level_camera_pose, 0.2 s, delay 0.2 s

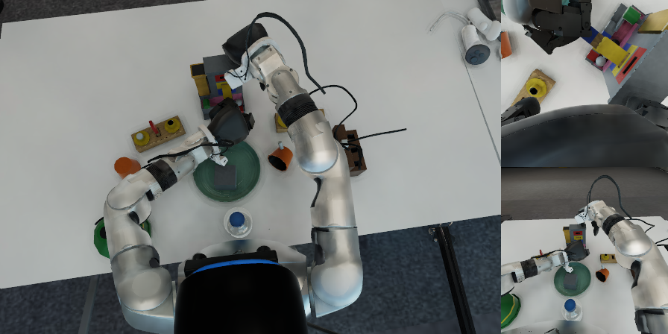R -7 556 390, 0 100 -4, -68 4 73, 85, tips -30 34 121, -30 133 122, -53 48 55. L -53 662 332, -10 78 62, 98 -1 18, 21, tips 24 67 121, 28 104 117, 58 47 55. Camera 725, 0 96 29, 100 0 0
R498639347500600496432504573085t500500500i500500500m500500500 L487665333490578562598499518021t500500500i500500500m500500500

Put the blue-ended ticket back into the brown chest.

R499633346502600494432506573090i500499500 L491658319510577563599487501000
